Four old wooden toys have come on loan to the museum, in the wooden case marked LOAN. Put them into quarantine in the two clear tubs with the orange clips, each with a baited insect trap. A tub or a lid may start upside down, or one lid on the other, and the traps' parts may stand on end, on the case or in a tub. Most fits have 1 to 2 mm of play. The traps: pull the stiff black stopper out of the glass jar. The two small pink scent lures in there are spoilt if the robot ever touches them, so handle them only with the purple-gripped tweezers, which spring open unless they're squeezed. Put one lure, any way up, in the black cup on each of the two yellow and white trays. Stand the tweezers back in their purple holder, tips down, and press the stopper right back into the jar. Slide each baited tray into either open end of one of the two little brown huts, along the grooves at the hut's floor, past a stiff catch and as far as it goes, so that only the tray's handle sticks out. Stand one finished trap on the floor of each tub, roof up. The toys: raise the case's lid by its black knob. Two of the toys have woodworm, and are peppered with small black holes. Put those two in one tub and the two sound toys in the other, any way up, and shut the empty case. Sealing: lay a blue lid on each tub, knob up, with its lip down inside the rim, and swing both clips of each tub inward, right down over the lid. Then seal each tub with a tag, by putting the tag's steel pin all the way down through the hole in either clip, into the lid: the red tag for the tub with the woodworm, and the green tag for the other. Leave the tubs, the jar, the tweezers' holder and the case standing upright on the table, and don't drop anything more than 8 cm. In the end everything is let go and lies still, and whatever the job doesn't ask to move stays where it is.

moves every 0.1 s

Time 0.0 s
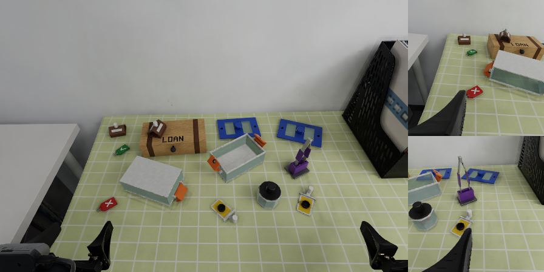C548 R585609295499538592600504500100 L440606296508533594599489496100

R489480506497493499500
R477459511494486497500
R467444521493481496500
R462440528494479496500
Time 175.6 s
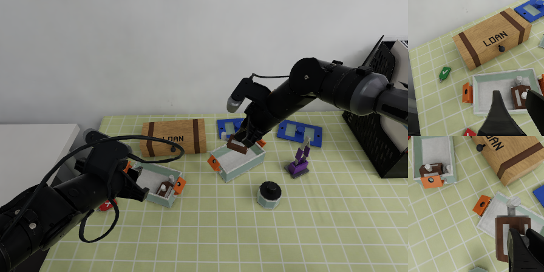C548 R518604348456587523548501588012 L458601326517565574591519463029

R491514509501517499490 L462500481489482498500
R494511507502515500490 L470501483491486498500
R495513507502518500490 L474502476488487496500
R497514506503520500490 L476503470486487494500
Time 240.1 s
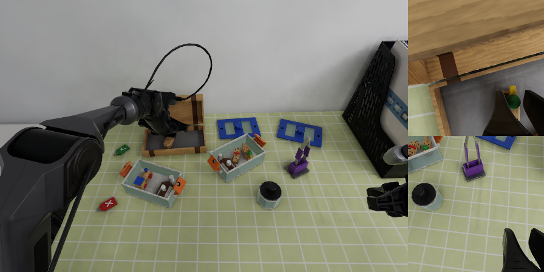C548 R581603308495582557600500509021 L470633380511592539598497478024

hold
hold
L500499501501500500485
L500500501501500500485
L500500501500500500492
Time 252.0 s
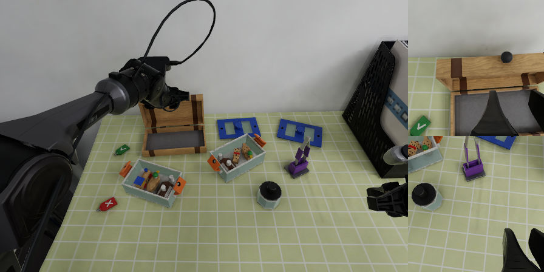C548 R581603308495582557600500509021 L472601383503576565600498498036

L500490518503495501500
L500491515503496501500
L499492512502496501500
L498493510502496501500
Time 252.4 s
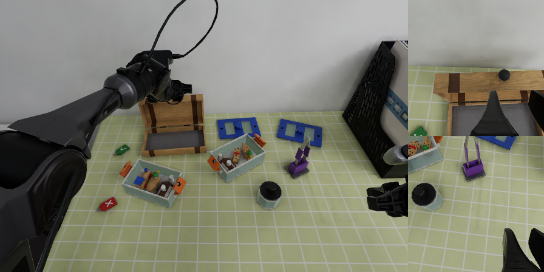C548 R581603308495582557600500509021 L473600388501574567600498501036

L498493509502496501500
L498493508502497501500
L499493508502497500500
L498493507501497500500
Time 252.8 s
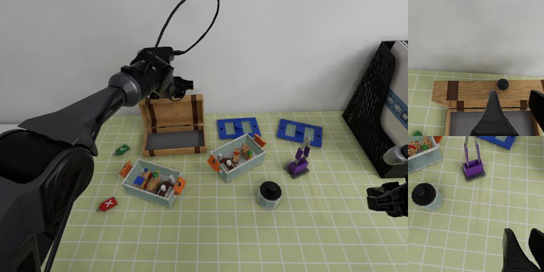C548 R581603308495582557600500509021 L473599391499572569600498504036

L498494504
L497496502
L497497500
L497497500
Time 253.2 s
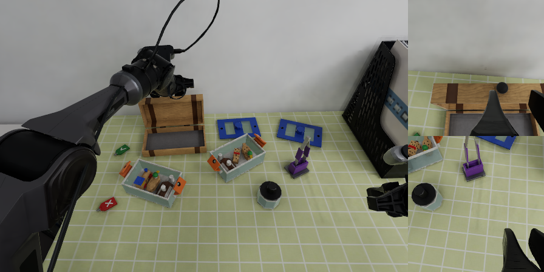C548 R581603308495582557600500509021 L473598392499572569600497504036

L497497500
L497497500
L497497500
L498498500
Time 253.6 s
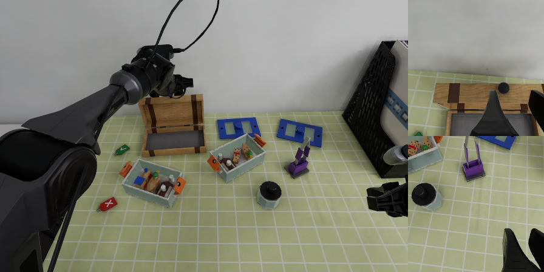C548 R581603308495582557600500509021 L473598392498572569600498505036

L499498500
hold
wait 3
L499506505
L499511508
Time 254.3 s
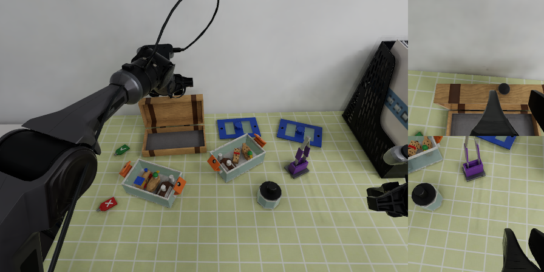C548 R581603308495582557600500509021 L473598392497573569600498506036

L498514510
L499513510
L499507509
L498504509
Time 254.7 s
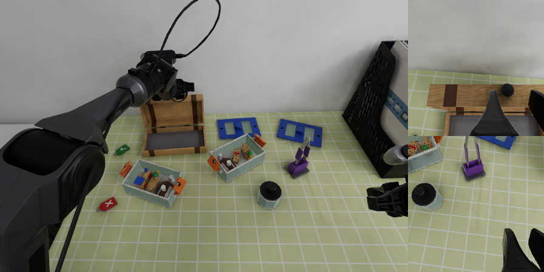C548 R581603308495582557600500509021 L473603394497574567600499505036

L498504509
L498505509
L498506509
L498505509
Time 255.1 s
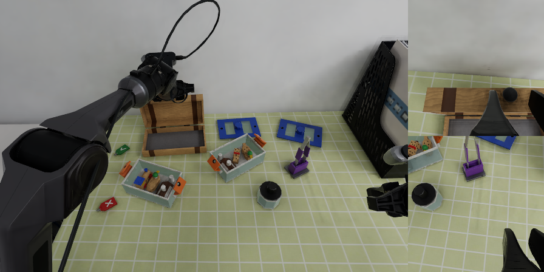C548 R581603308495582557600500509021 L473605395497574568600499505036

L498502507
L498500506
L498499505
L499498504
L499499504
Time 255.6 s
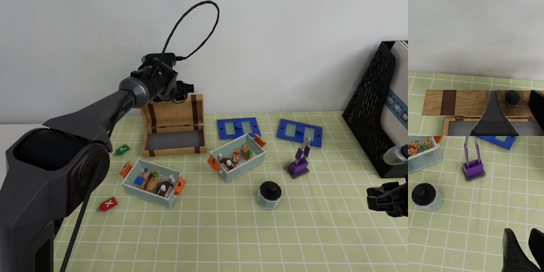C548 R581603308495582557600500509021 L473605396497573568600499505036

L499499504
L499499503
L499500502
hold
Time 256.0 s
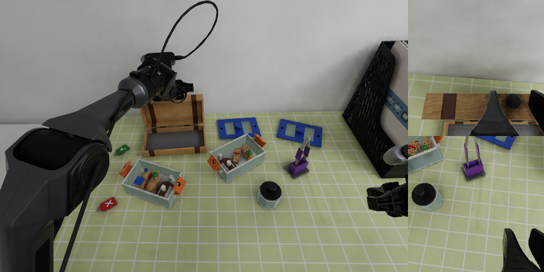C548 R581603308495582557600500509021 L472605397498573569600498505036

hold
hold
L500500500500500500472
L500500500500500500472
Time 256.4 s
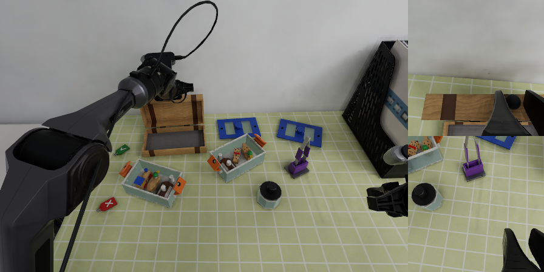C548 R581603308495582557600500509021 L472605397498572569600498505020

L500500500500500500484
L500500500500500500494
L500500500500500500494
L500500500500500500494
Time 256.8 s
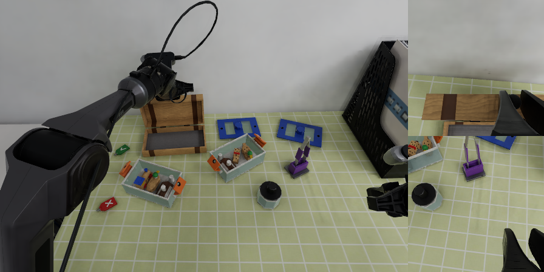C548 R581603308495582557600500509021 L472605397498572569600498505015

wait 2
L502499493
L503498486499500500490
L503499474497500500490
L503500466496500500490
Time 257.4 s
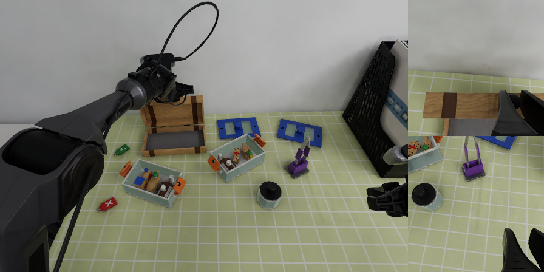C548 R581603308495582557600500509021 L473605393498573568600498505015

L503505459496500500490
L503509457496500500490
L503514457496500500490
L503519459495500500490
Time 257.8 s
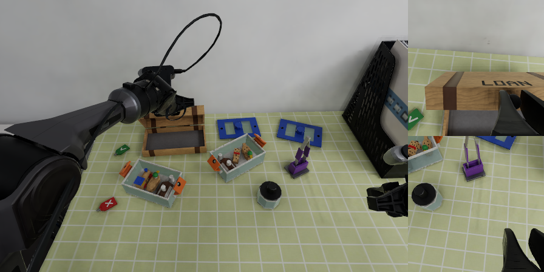C548 R581603308495582557600500509021 L473607379498576565600498505015

L503524462495500500490
L503528464495500500490
L503531468496500500490
L502532474496500500490
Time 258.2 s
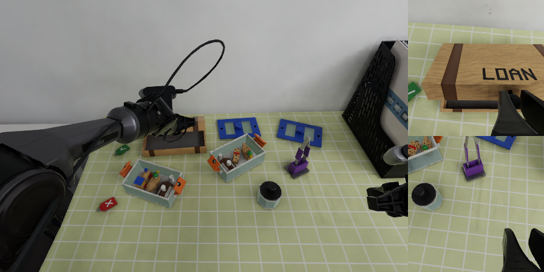C548 R581603308495582557600500509021 L474615369498579562600498505015

L501526481
L501523486
L501519490498500500490
L501518491
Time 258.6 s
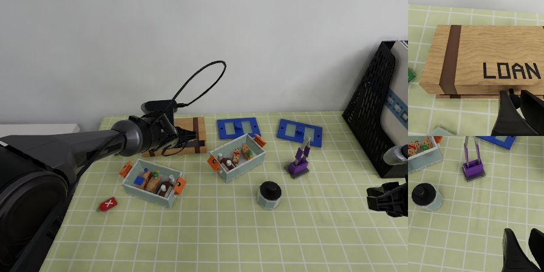C548 R581603308495582557600500509021 L474622364498580561600498505015

L500516493
L500513494
L500512495498500500490
L500511496
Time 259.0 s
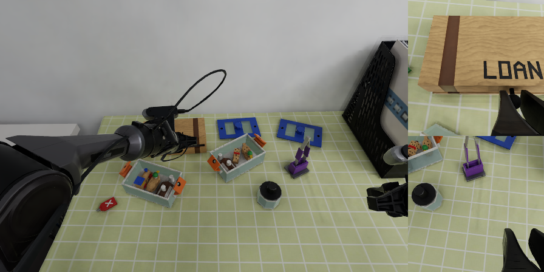C548 R581603308495582557600500509021 L474626363498580560600498505015

L500512496
L501512496
L501508497
L501505498
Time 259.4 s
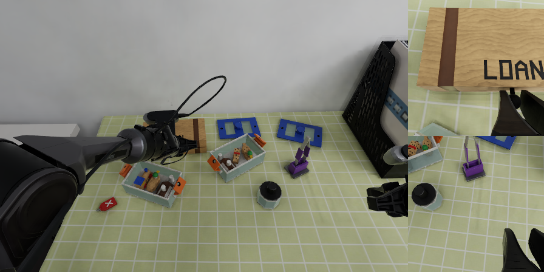C548 R581603308495582557600500509021 L474628362498581559600498505015

L500502499
L501502499
L501501499
L501501498
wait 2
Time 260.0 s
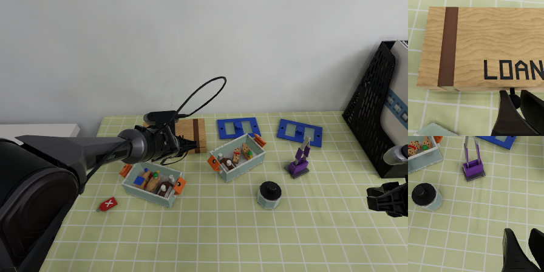C548 R581603308495582557600500509021 L474629362498581559600498506015

L499501499499500501523
L499501499499500501523
L499501499499500501516
hold
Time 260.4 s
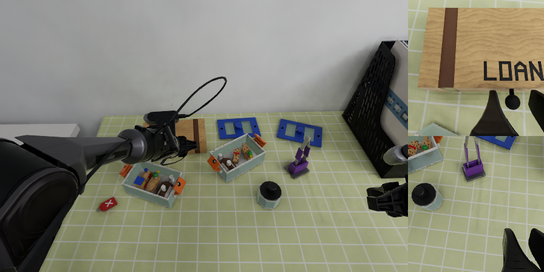C548 R581603308495582557600500509021 L474629362498581559600498505036

hold
hold
hold
R492499512 L500490496
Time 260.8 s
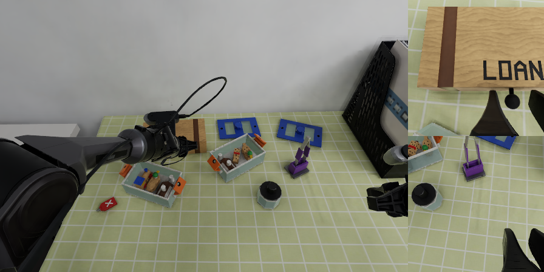C548 R580602308495582557600500509021 L474629362498581559600498505036

R483499524 L500480491
R478497533500501500500 L500472488
R477498538 L499467484
R476498539500501500500 L496467481
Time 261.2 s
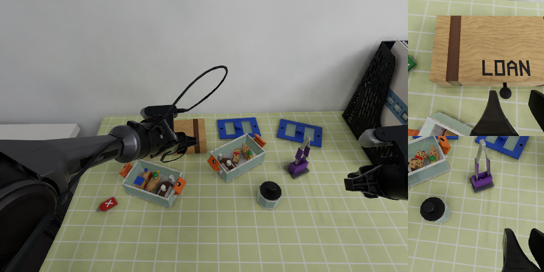C548 R574602317495583555600500508021 L474620359498581559600498505036

R475498539 L494468478500501500500
R475499538 L487476471499502500500
R475498538500501500500 L481484465499504501500
R475498538 L477489461499504501500
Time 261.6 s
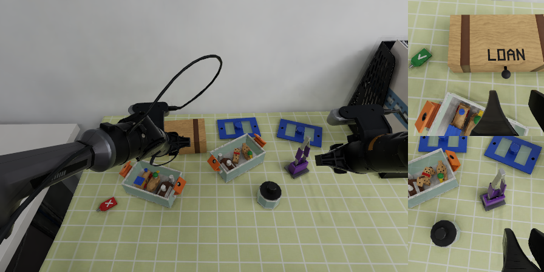C548 R566602329496584554600500508021 L471613350499581558600499503036

R482499527 L483494473499503500500
R483500526 L483493474500503500500
R481500528 L482491471501503499500
R477500534499500499500 L478490465501504499500
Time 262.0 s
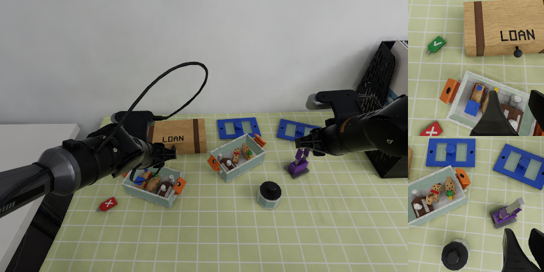C548 R559602339495584555600501507021 L464610340500582557600500500036

R484501524 L485492475501503499500
R485502523 L485492475501504499500
R483502526497501499500 L483492472501504499500
R479501532497501499500 L478491466501504500500
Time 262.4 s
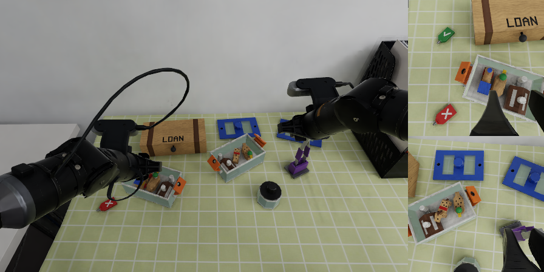C548 R553601349495584554600501507021 L458607331504582557600499495036

R485502522 L484494475500503500500
R484503521 L483495473500503500500
R481503524 L480494469499503500500
R477502531 L477493463499504501500
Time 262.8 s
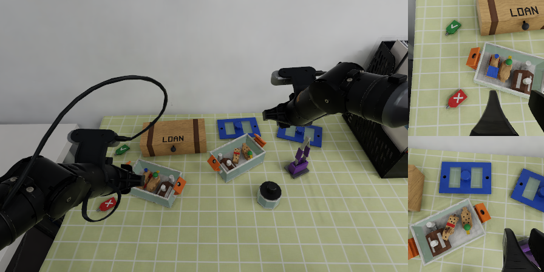C548 R547601359496584553600500507021 L452604322506582558600499492036

R484503521 L483496472499503501500
R484504522497501499500 L485497473499503500500
R481505525497501499500 L483496472499503500500
R477506531497501499500 L481495468499503500500
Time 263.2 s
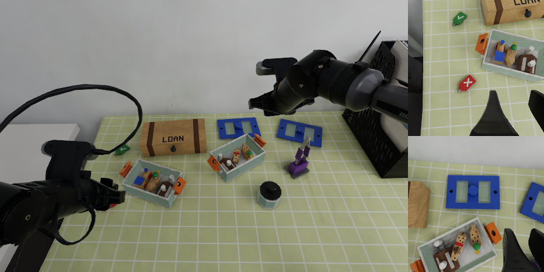C548 R540602368497585553600500506021 L446601313508582557599499489036

R477514530497501500500 L487498476
R478521528497501500500 L494501487
R479525526497501500500 L499502495
R481532522497500499500 L499502497
